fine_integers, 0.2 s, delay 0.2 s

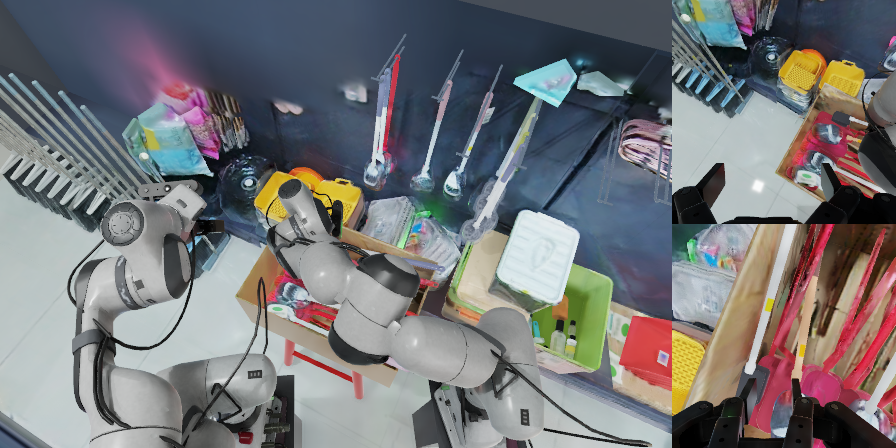R 503 65 772, 5 -25 -97, -99 11 -8, 36. L 350 364 1145, 48 -1 -88, 3 -100 3, 88. Camera -154 39 1988, 51 0 -86, -5 -100 -2
50272,6506,77201,19801,-22435,3358,3577,34996,36435,114479,30235,577,7677,8806

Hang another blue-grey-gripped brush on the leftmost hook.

48040,7722,72128,19263,-23917,1219,3606,34995,36434,114479,30235,575,7677,8813
